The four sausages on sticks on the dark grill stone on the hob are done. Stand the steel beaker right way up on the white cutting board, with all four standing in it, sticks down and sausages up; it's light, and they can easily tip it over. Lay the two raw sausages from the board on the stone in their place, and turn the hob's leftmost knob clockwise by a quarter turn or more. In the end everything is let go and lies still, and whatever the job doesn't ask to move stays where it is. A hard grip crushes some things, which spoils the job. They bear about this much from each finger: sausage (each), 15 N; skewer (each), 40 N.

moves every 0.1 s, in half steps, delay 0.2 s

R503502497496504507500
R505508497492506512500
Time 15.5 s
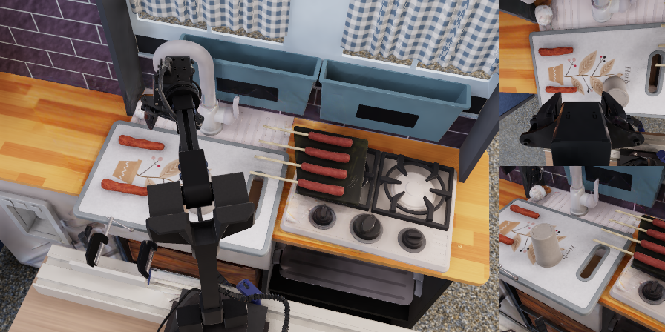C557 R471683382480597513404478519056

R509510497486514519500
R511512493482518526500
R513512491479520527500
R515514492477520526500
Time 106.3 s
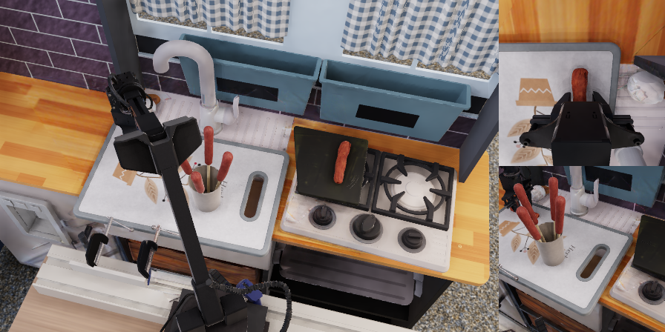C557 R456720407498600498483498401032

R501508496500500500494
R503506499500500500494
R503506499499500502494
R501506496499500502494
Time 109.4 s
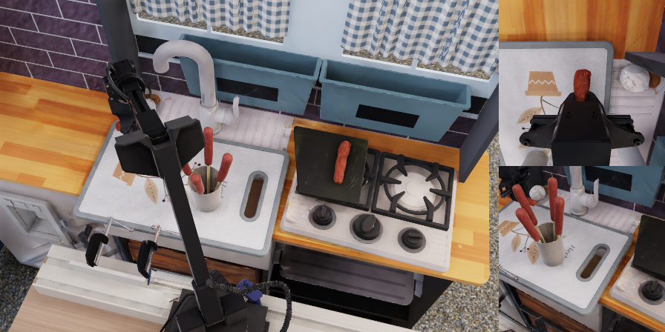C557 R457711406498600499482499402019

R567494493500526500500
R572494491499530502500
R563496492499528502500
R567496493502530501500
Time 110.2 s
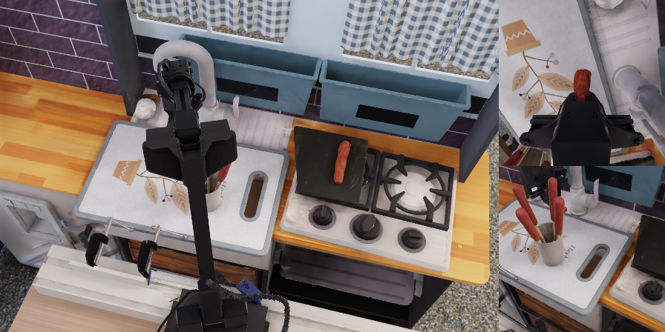C557 R482707401498600498451497413019

R564500490500528500500
R568498492502530501500
R573500489500534500500
R564502488500528500500
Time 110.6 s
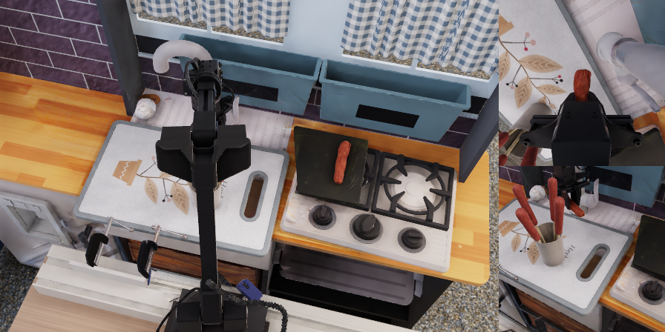C557 R493706398498600498436497423019

R567502487500528500500
R571502486500532500500
R562502488499528502500
R565502487500530500500
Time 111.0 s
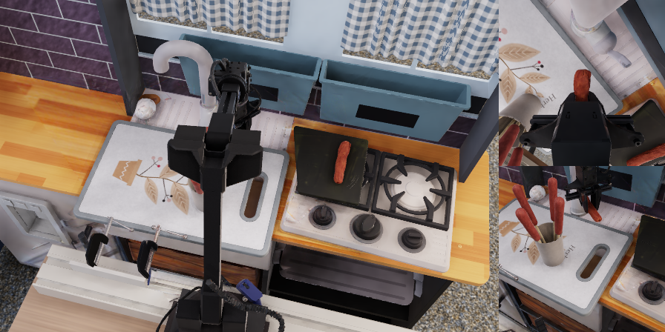C557 R503706397498600498424498435019

R571502486499534502500
R562502488499528502500
R567502487500532500500
R572504484498536499500
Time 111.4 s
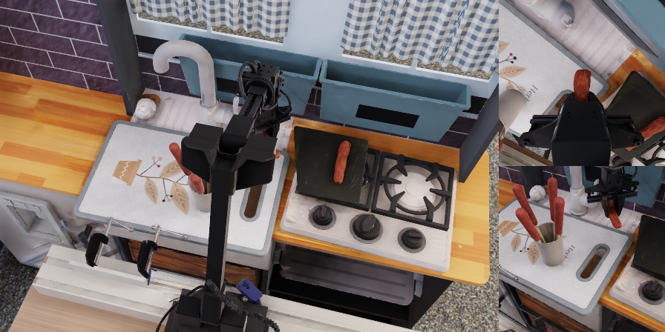C557 R516705394498600499412498453019

R554502489497526501500
R549502490499528502500
R555506490499536502500
R558508489497540501500
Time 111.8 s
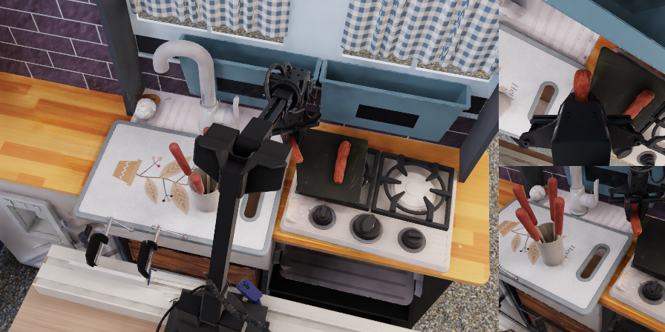C557 R526704391498600500404498471019

R557508486497542501500
R543514488497540501500
R536518490497540501500
R521526492499532502500
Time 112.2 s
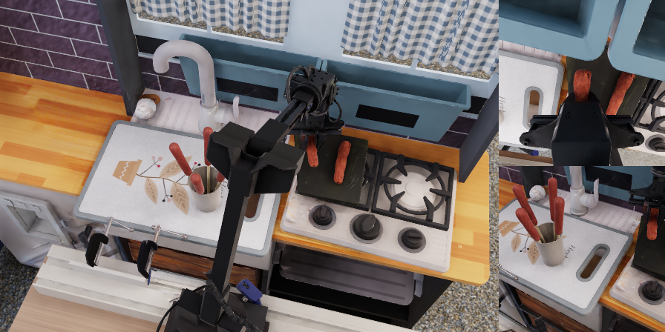C557 R534704390498600501400498497019

R510532495499524502500
R502532494499514502500
R503530497
R504522495
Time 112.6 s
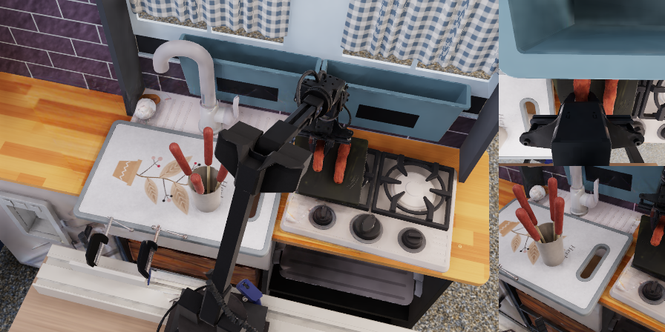C557 R537707389498600501401498516019

R500522494
R502524494
R502520494
R502520494
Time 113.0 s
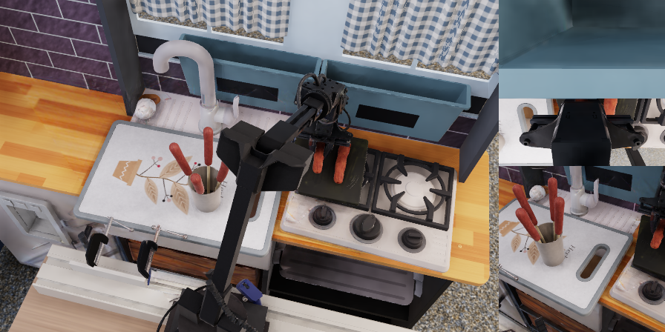C557 R537709390499600502401498517019

R502522494
R502522494497502501514
R502520492497502501513
R502516494500502500508
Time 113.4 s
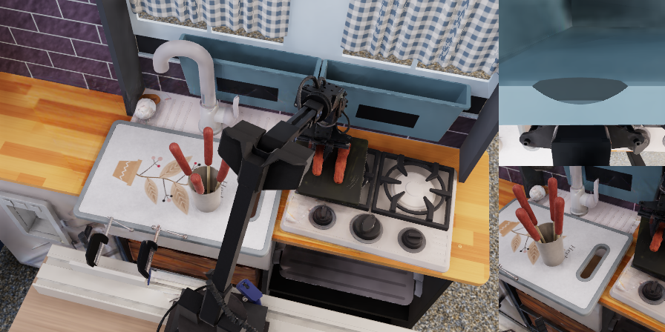C557 R537712390498600502401498517021

R502512494
R502512492
R502510494
R502508494
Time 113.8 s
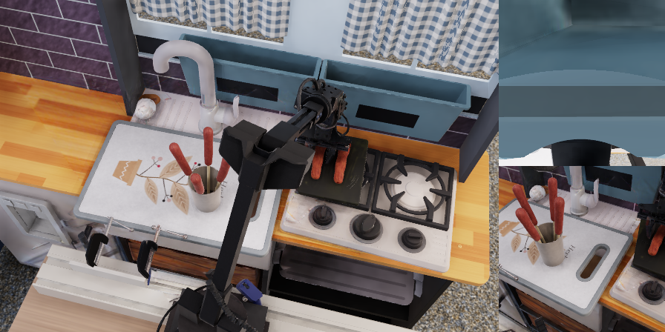C557 R537713390498600502401498517032

R502508494
R501506496
R503504499
hold
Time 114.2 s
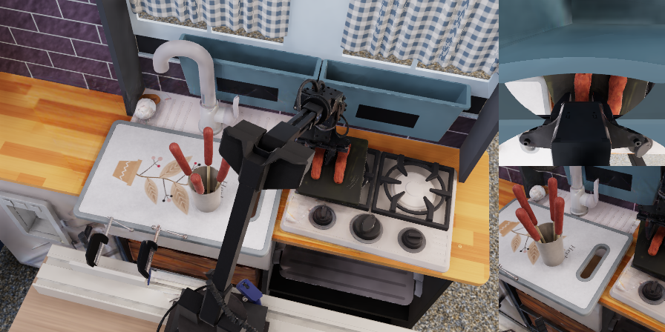C557 R537713390498600502401498517032

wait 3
R501484496
R500468494
R501454471
R499448448
R502464432
R503484428500498500500
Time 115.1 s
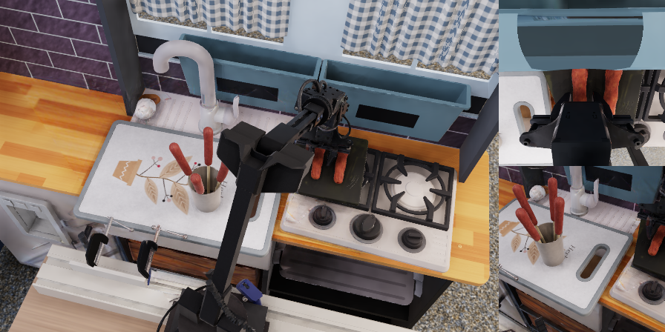C557 R537710386498600501402498519032

R502494454
R503498463
R501504456502494501500
R503508451
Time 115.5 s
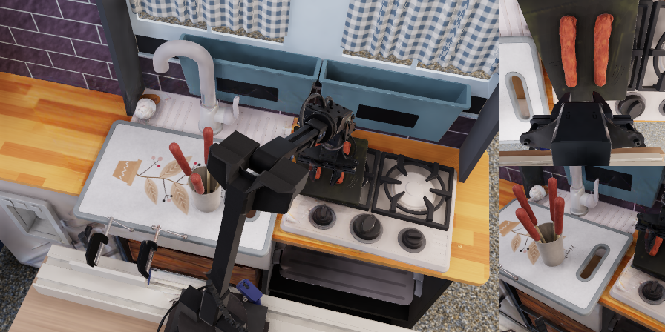C557 R537707374497600499402497519032

R503508455
R501510463503498499495
R501510469501498498495
R499514483500498500494
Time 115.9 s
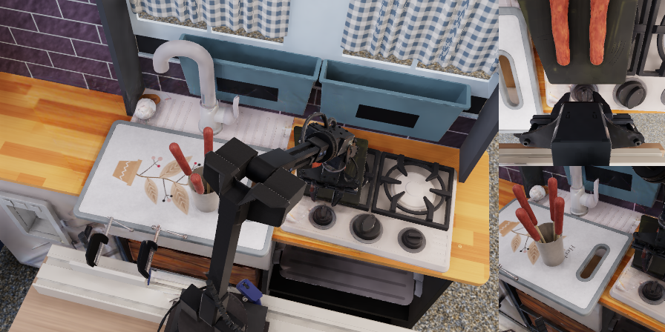C557 R538710364497600499402497517031

R500520494502498501495
R498522499
R497520501
R497512501
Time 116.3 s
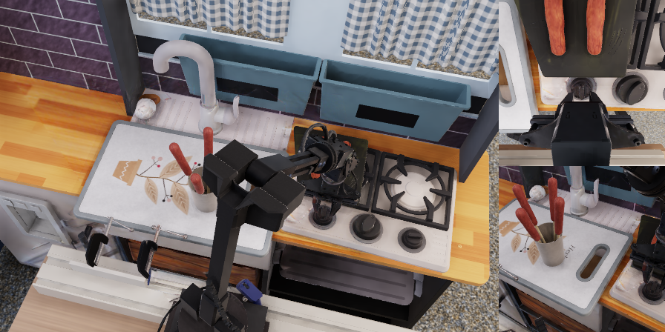C557 R538712362498600501401498517024

R496510501
R497512503
R496510501
R495508503
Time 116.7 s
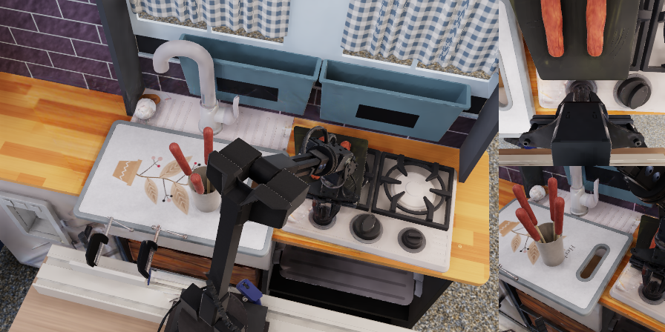C557 R538715362498600502401498517023

R496510505
R494510505
R495510503
R495506503
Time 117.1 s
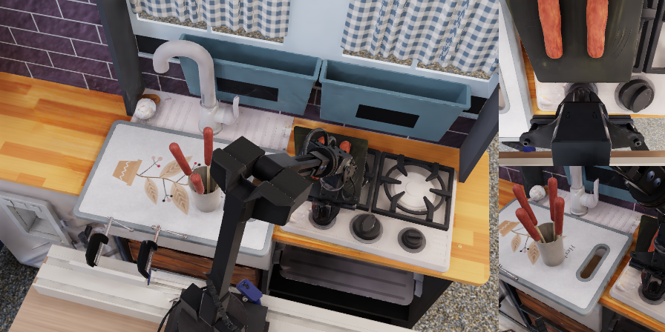C557 R538717362498600501401498517023

R495502503
R497500503
R497500503
R497500503
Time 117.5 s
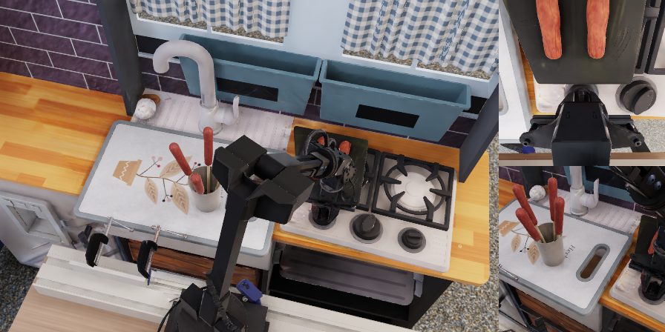C557 R538718362498600501402497517023

R497500503
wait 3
R498500499498500499494
R498500499498500499494
R500500500500498500489
R499500502500498500490
R500500500500500500492
R500500500500500500495
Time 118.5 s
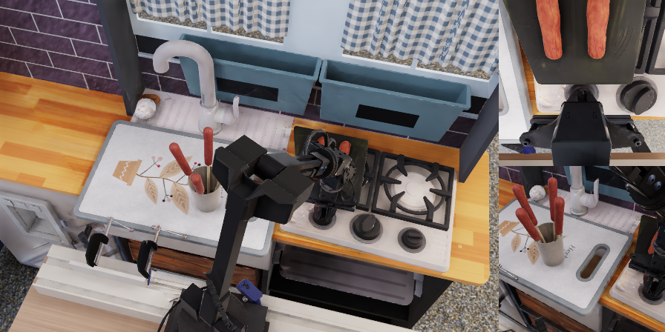C557 R538718362498600501402497517011

R500498500501500498495
R500500500500500500495
R498500499500508500504
R499500502500518500500
R499498502500530500500
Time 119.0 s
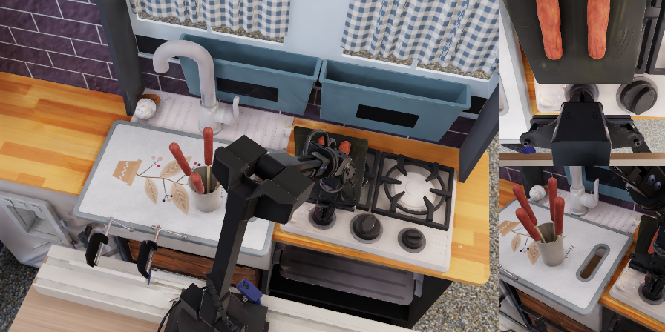C557 R538718362497600501402497518008

R497500501500536500500
R497500501500538500500
R499498502498538499500
R499498502498538499500
